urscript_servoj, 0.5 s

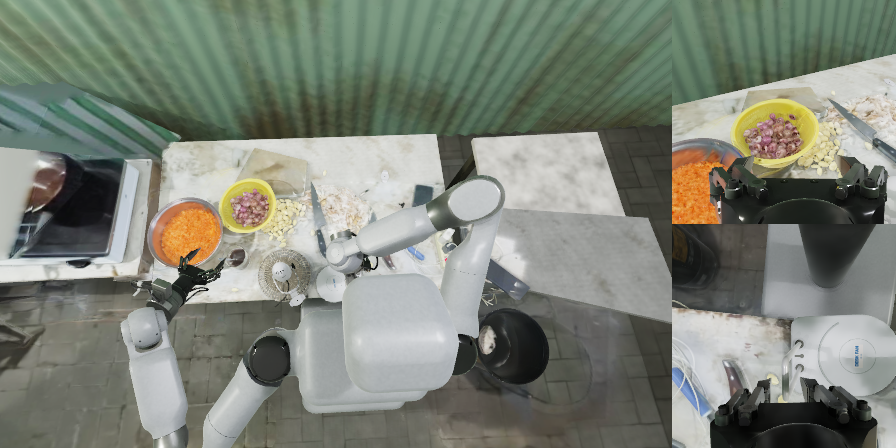R joints -121 -78 93 125 17 -4 -69, 236 -35 160, 2 -21 -98, -12 97 -21, 31. L joints 136 -51 -111 -124 -55 31 49, 297 439 274, 76 -32 -57, -39 -92 -1, 88. Camera 37 47 1308, 31 0 -95, -5 -100 -1
servoj([-2.1169, -1.3684, 1.6183, 2.1809, 0.2965, -0.0740, -1.2129]) # right
rq_move(165) # right
servoj([2.3716, -0.8898, -1.9293, -2.1568, -0.9624, 0.5379, 0.8525]) # left
rq_move(0) # left

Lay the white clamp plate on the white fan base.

servoj([-2.0490, -1.3164, 1.6825, 2.1373, 0.3913, -0.0206, -1.2901]) # right
rq_move(47) # right
